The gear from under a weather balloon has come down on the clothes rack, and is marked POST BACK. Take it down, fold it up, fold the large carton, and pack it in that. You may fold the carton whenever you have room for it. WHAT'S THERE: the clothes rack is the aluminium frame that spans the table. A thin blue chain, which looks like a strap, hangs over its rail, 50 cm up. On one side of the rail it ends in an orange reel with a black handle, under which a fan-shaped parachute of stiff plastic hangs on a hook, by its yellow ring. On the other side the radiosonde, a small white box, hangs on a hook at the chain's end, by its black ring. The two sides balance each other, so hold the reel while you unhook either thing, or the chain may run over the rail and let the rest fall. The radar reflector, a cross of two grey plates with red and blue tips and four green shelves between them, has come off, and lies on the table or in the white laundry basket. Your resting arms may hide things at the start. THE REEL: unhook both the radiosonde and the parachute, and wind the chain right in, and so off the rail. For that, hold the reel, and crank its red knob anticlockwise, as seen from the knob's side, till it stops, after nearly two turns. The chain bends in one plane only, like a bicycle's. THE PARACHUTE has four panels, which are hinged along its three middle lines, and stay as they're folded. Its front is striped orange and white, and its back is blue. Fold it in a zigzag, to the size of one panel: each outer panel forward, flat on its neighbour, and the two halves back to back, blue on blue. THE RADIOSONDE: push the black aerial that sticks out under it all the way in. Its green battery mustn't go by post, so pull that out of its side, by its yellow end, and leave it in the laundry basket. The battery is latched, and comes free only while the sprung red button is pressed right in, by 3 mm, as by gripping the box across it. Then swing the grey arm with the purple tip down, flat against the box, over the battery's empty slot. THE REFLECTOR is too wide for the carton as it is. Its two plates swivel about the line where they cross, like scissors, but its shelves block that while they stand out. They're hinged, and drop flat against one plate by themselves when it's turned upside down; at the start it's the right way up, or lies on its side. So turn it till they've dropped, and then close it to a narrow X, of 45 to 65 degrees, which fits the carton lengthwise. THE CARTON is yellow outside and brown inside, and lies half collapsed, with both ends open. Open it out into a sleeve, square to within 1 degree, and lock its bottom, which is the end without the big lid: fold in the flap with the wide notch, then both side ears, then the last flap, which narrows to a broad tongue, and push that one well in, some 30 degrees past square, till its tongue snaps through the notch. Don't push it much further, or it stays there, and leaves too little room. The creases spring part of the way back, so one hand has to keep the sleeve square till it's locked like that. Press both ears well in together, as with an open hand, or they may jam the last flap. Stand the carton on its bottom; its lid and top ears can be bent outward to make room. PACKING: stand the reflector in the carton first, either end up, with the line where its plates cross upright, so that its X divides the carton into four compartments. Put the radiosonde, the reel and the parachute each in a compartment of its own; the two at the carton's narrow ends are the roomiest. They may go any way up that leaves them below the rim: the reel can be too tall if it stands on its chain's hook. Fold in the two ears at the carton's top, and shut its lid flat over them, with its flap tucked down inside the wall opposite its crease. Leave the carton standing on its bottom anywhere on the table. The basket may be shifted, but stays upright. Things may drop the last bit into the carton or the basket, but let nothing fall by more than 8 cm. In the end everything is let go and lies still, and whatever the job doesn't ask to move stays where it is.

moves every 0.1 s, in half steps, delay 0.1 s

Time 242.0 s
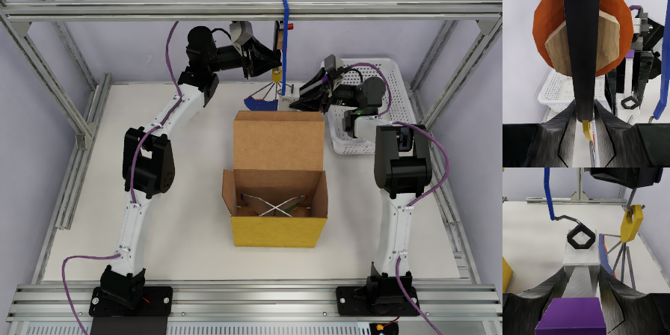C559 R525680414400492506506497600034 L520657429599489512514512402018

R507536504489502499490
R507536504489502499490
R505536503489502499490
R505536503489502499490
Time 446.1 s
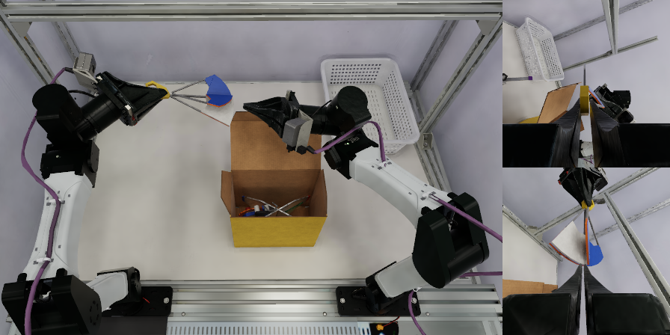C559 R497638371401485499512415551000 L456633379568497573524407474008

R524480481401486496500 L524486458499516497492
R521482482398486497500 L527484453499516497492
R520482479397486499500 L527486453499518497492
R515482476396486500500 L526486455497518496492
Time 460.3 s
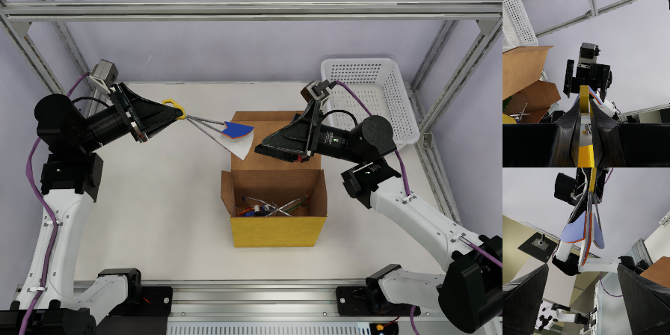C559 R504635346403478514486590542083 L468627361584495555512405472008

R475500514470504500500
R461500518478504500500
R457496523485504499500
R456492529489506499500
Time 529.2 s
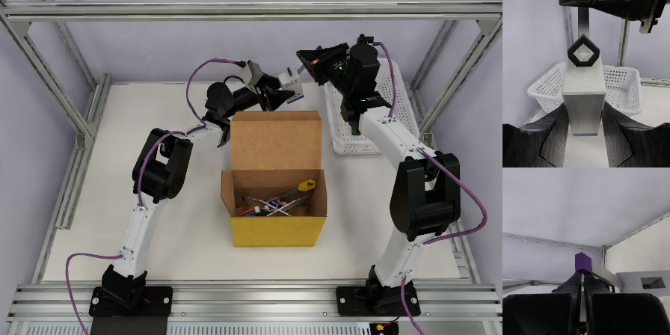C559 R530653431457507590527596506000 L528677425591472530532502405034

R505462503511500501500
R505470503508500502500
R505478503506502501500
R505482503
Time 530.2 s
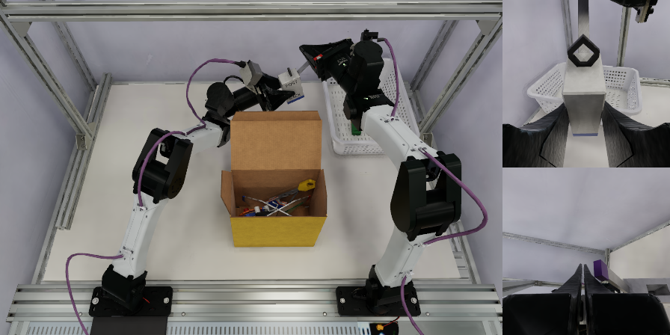C559 R533649432458502591526596510000 L528677425591471530532503405034

R545540514
R536550509
R532558508496496498500
R526564507496496498500
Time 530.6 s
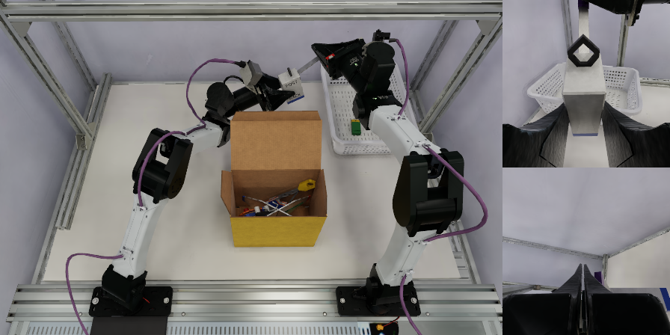C559 R541651435459500591526596511000 L528677425591471530532503405034

R522566505496496498500
R517568502496496498500
R515568501
R510566498
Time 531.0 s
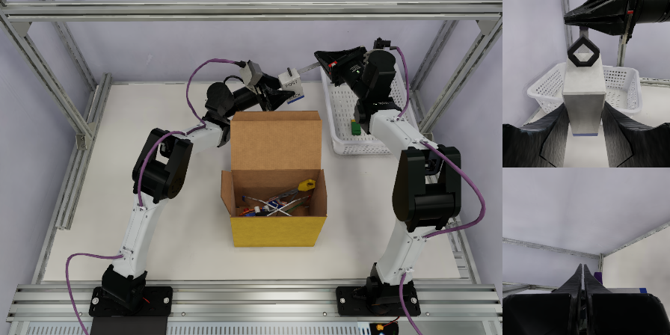C559 R543659436459501591526596511000 L528677425591471530532503405034

R504566497
R498566495
R494564495
R488562492
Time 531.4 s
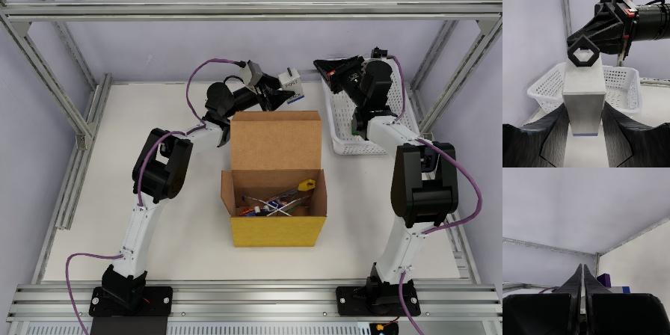C559 R544666436458501591526596511000 L528677425591471530532503405034

R480560490
R469556486
R461552484
R471540487
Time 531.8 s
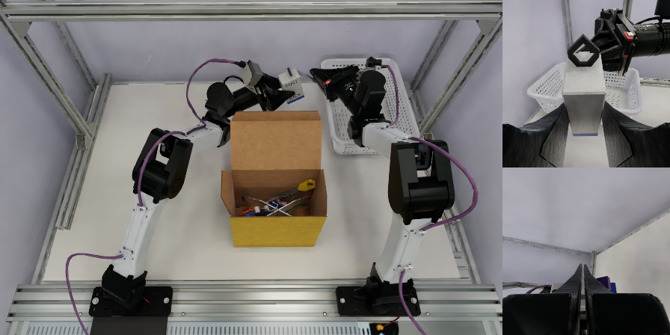C559 R541673435458501591526596511000 L528677425591471530532503405034

R472532488
R474526489
R473528486
R477528488
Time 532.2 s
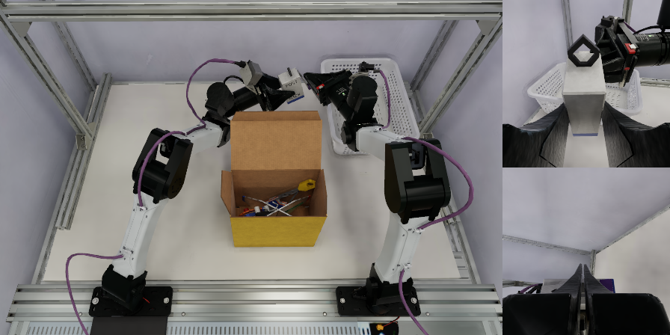C559 R537675434458501591526596511000 L528677425591471530532502405034

R479530489
R483528489
R481528488
R476530485
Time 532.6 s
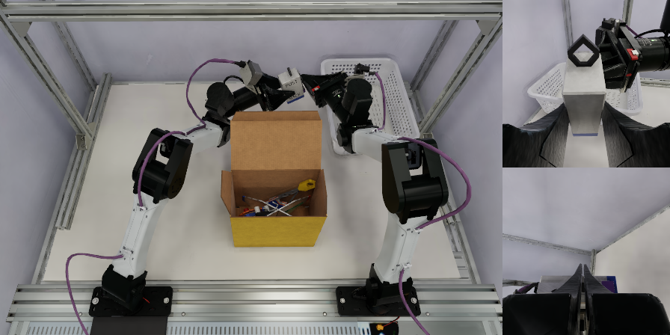C559 R535676434458500591526596512000 L528677425591471530532502405034

R473530486494498499500
R472530485494496499500
R473530484494494499500
R473532484494492499500
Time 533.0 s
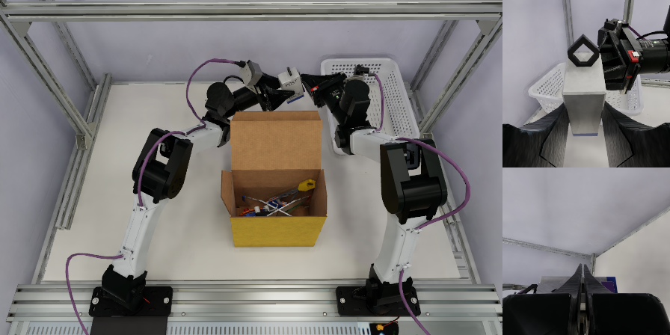C559 R535676434461499592526596512000 L528677425591471531533502405034

R473532482492490498500
R473532482492490498500
R473532482492490498500
R473532482492490498500
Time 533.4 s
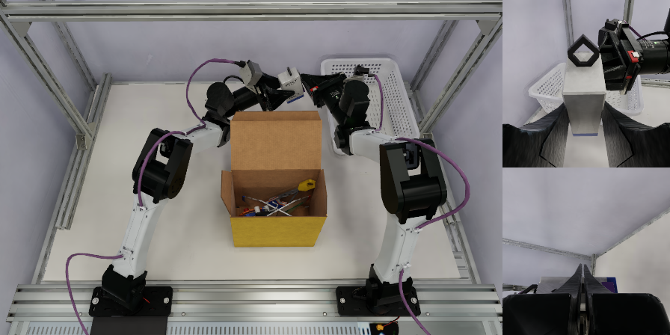C559 R535676434462499592526596512000 L528677425591471531533502405034

R473532482492490498500
R473532482492490498500
R473532482492490498500
R473530484492490498500
R474528484493490496500
R473524486493490496500 L500496500
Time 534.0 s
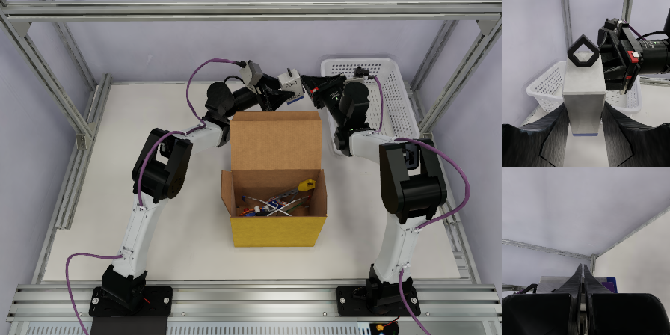C559 R535677434462499593526596512000 L528678425591472530531502405034

R475524487493490496500 L500494500
R475524487493490496500 L499494502
R475524487493490496500 L500494500
R475522487493490496500 L500494500
R475524487493490496500 L499494502
R475524487493490496500 L499494502
R475524487493490496500 L499494502
R475524487493490496500 L500494500
R475524487493490496500 L500494500
R507510483493490496500 L500494500
R538498479493490496500 L499494502
R558484462492490494500 L499494502
R574462448494490490500 L497494501
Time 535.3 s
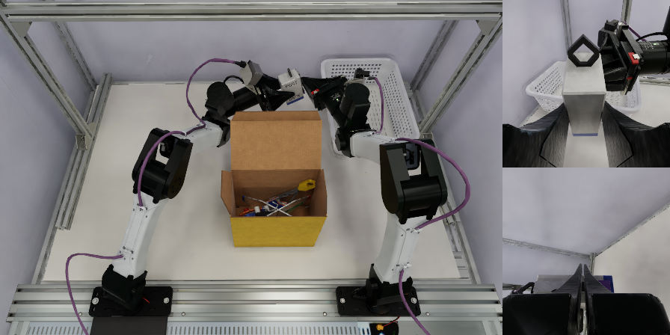C559 R536679433460501592526596510000 L528678425592473530531502405034

R573424434498494481500 L494486499506496505490
R571398429503498472500 L488480498511496513490
R556386423507498461500 L479470496519494524490
R545390417505498451500 L472458492525494533490
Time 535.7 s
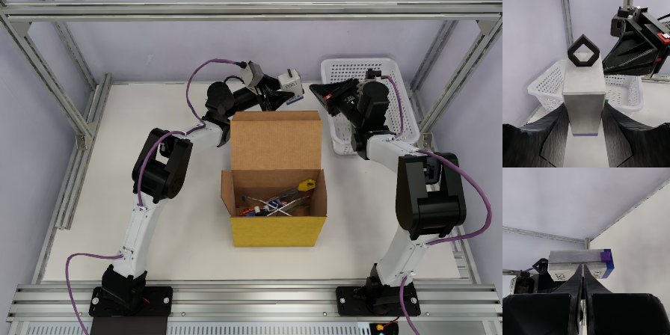C559 R541674423453509588532595507000 L528679425592475530532504405034

R535406415503496445500 L465440484533494540490
R530408416503498443500 L459428483537496542490
R525402416509498444500 L454438485538494544490
R519396411512498446500 L450456488532494546490
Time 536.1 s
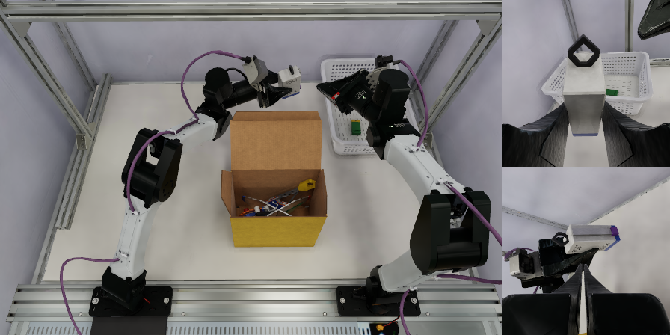C559 R542660409450518585551585512000 L526672424594485530533522408034

R520394409517500446500 L455470488532494548490
R524394411517502446500 L455470486530494547490
R526400410520504443500 L464442479534494543490
R527404408520506440500 L470408471540492536490
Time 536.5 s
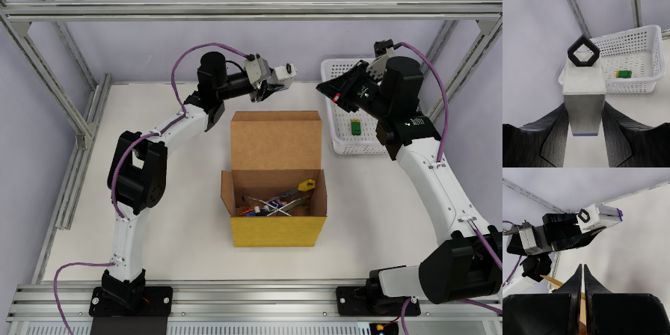C559 R538646395447523582567571523000 L521669424595501532529541414034

R523418404519506438500 L478376455548490529490
R521424403518508435500 L487360439552488525490
R513438410517508432500 L498364418555492524490
R511448418517510432500 L506374402555496524490
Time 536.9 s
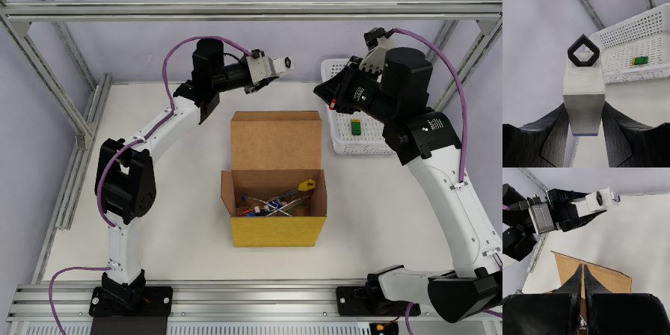C559 R533634380447529580580549535000 L518656420592508538526561425034

R511458440517512437500 L505400390552502527490
R513468462514516442500 L503430386551504528490
R528482490511522456500 L500466383547506531490
R540490505508524468500 L504490380548508534490
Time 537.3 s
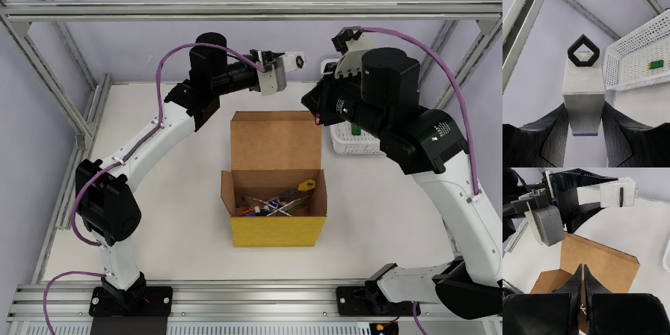C559 R524627368449535578586524545000 L521638404592506539518581444034

R554490512508526480500 L499502414534506526490
R556476513510524489500 L495504453522504518490
R548468511512520495500 L489502486513500509490
R544466511512518499500 L487510500506498505490
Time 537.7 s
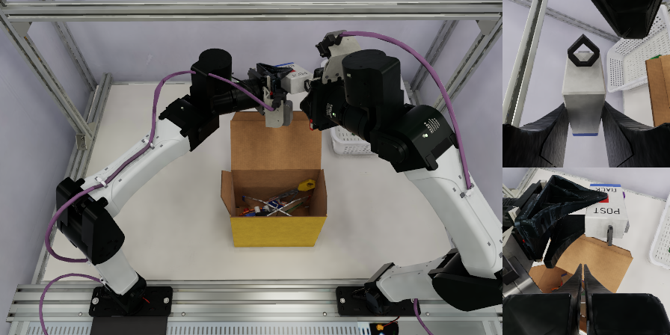C559 R525630367456541579589515542000 L524636390593510535507590458034

R542464510512516499500 L488510498
R540464510511516501500 L488508496
R540464510511516501500 L489506494
R540464510511516501500 L489504494
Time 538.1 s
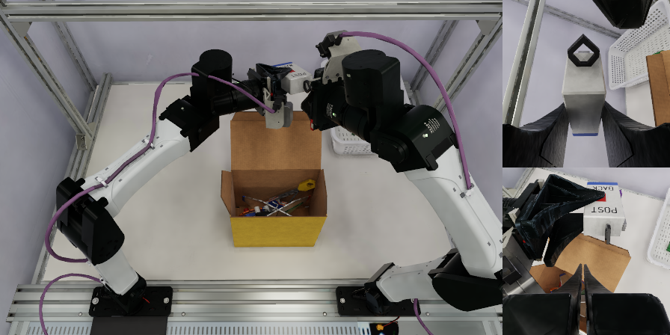C559 R526630367456542580590514542000 L523636391592510537506591459034

R540464510511516501500 L489504494
R540462510511516501500 L489504494
R536466509511514501500 L489504494
R528478508507510499500 L489504494
R523490507504508500500 L489504494
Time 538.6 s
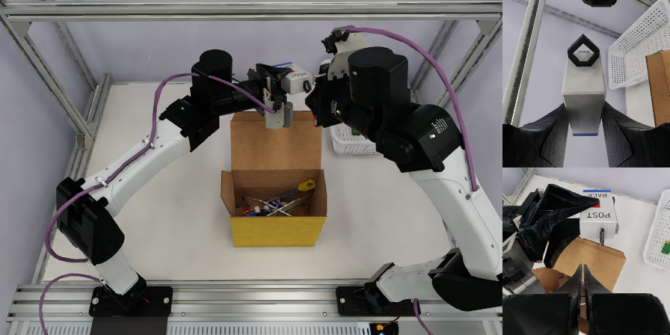C559 R527627368458539582591513540000 L523637391592511537506591459034

R521490507504508500500 L489504494
R520490506504508500500 L489500494
R518490505504506500500 L491492495
R518490505504506500500 L491486495
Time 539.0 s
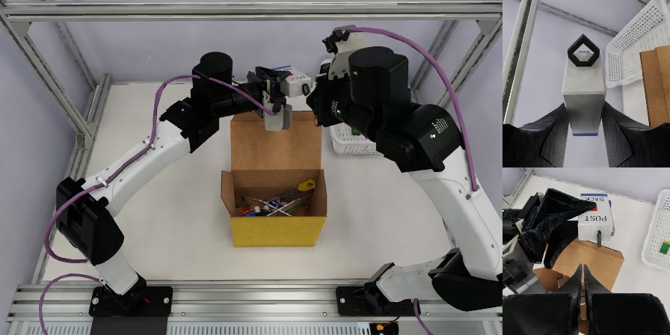C559 R528627368459539583591513539000 L523639391592512537505591458034

R520490506504506502500 L496488495
R518490505504506502500 L496492495
R518490505504506502500 L497492496
R516490504504506502500 L497494496
R516490504504506502500 L496492498
R516490504504506502500 L496492498
R518490505504506502500 L497492496
R518490505504506502500 L497492496
R516490504504506502530 L497492496
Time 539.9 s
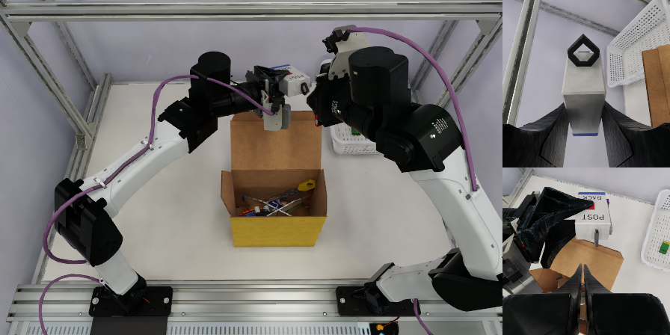C559 R528627368460539583591513539000 L522638391592512537505591459034

R515490501504504502530 L497492496
R513490500504504502526 L497492496
R513490500 L497492496
R513490500 L496494498
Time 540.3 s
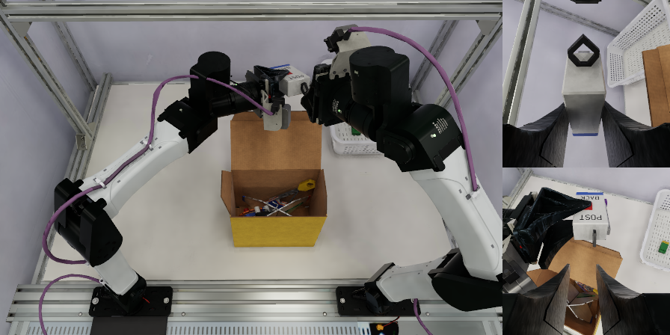C559 R528627368460539583592513538030 L522638391592511537505591459034

R513490500
R512490502
R512490502
R513490500 L503502499
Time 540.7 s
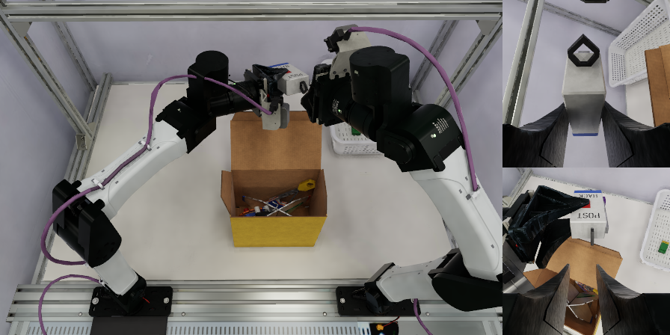C559 R529627368460539583592513538030 L521637391592511537506591460034

R512490499 L503502499
R512490499 L503502499
R512490499 L503502499
R512490502 L503502499
R512492502 L503502499
R511492501
R509492500
R506494501
R506494501
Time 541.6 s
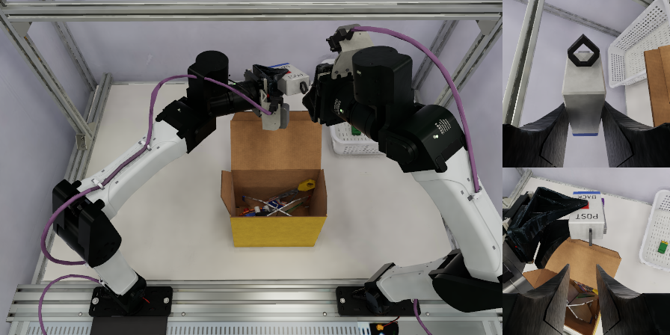C559 R529626368460538583592513538030 L522637391592511537505591460034

R508494502
R508494502
R508494502
R506494501
R508494502
R508494502
R508494502
R506494501
R506494501
R506496501
R506496501
R506496501
R505496503
R505498503
R504498502
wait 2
R501504512
R499510520
R495514527
R489520530
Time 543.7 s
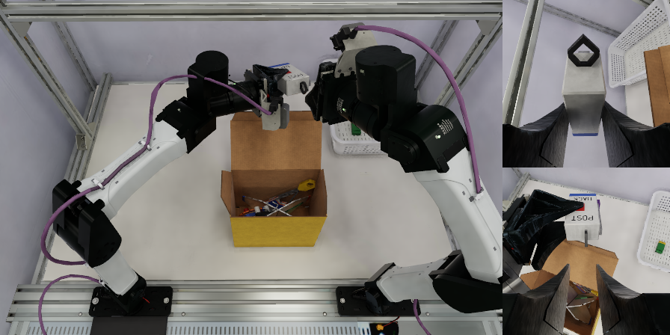C559 R531626369462538584592513536030 L522637391592511537505591460034

R483520532
R480522535502496501500
R476524537
R472526537
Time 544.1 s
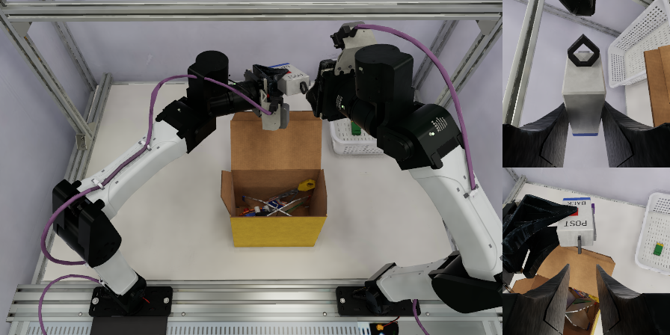C559 R531628373463537586593512535030 L522637391592511537505591460034

R474522534
R475518526
R477518522
R479518523
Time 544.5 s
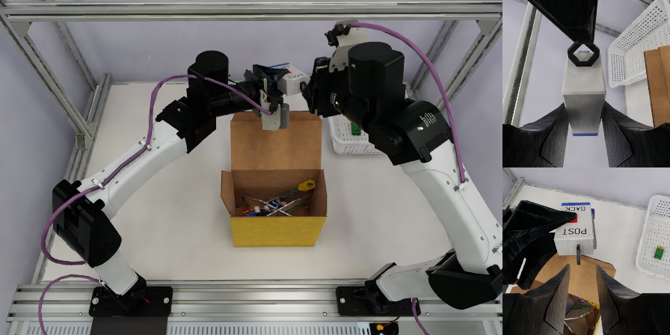C559 R530629376463536586593512535030 L522637391592511537505591460034

R477522527
R476524528
R479524523
R482520518
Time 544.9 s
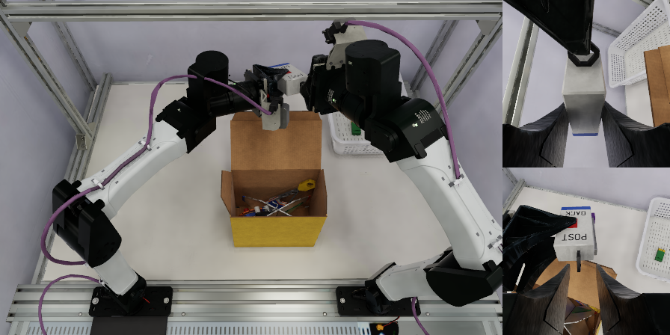C559 R529630378463536586593512535030 L522637391592511537505591460034

R485516512
R486514511
R486516511
R486516511
R486516511
R486516511
R486516511
R486516511
R486516509
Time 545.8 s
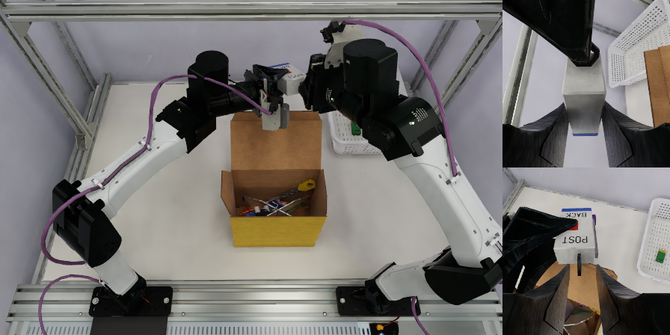C559 R528630379463536586593512535030 L522637391592511537505591460034

R491514504
R495506502
hold
hold
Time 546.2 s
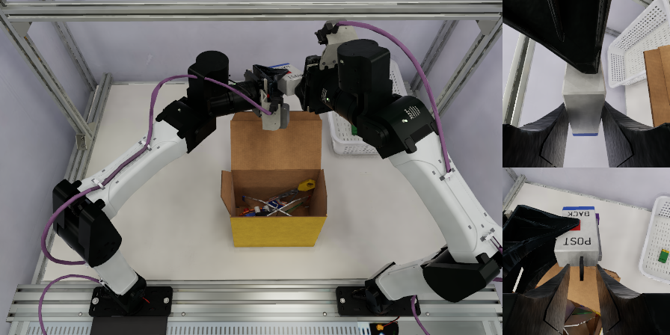C559 R527632380462537585592512536030 L522637391592511537505591459034

hold
R501498498502500501470
R501498498502500501470
R501498498500500500481
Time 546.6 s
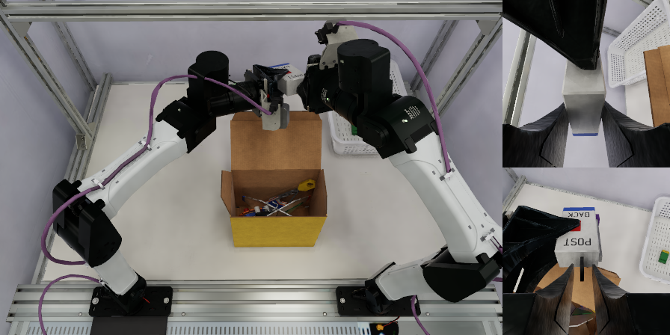C559 R526632380462537585592512537012 L522637391592511537505591459034

hold
hold
hold
R502498496
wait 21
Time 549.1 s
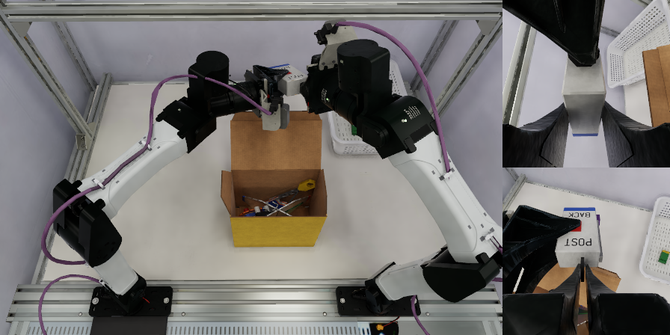C559 R526632380461537584592512537004 L522637391592511537505591459034

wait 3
L499498502500498500528
L500498500500498500528
L500498500500500500527
R500488504506500501497 L501504498
R499486506509498500497 L498506499
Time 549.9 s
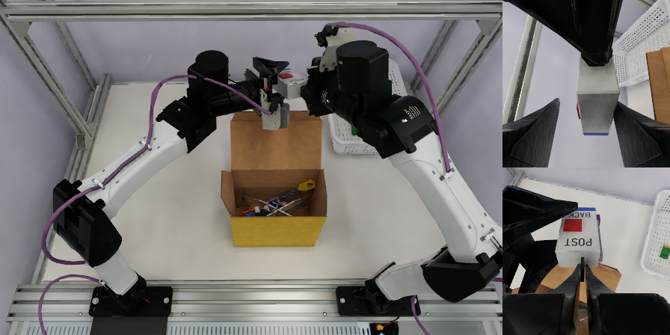C559 R527634379462540584593513536004 L522636391593510537506592460061

R499486506509498500497 L498508499
R499486506509498500497 L498506499
R497486505509498500497 L496508498
R496486507507498499497 L495508497
R496488507506498501497 L473508491
R496488507506498501497 L456506484
R496488507506498501497 L456506481
R495490506507498499497 L448506478
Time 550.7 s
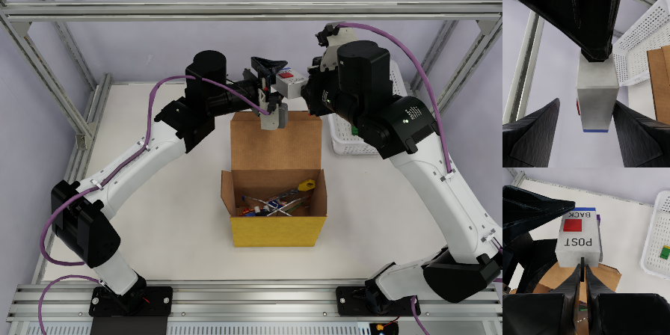C559 R527633379462539584592514536004 L520635390592509537506592461061

R495492504507498499497 L454508476495500504500
R498496504 L456516477493500505500
R500498504 L459518479493500505500
R500500504 L464524482491502504500
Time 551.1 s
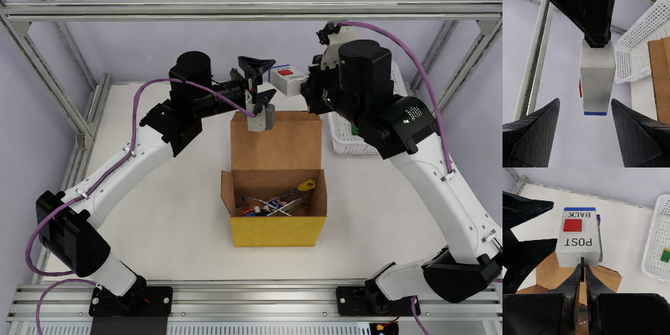C559 R527632380461537584592514536004 L514632388592507538508593463061

R498500504 L470534484488502505500
R500500504 L475540487487502507500
R500500504 L477538488487502507500
R500500504 L476536485487502507500
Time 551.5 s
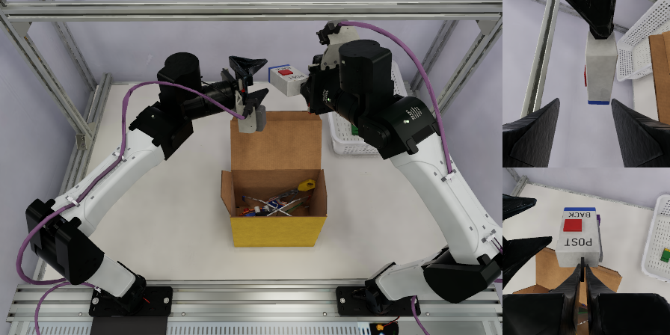C559 R527632380461537584592514536004 L510631387592506539508593464061

R500500504 L478534486487502507500
R500500504 L484538487487502507500
R500500504 L489540490486504509500
R498500504 L493546492485502508500
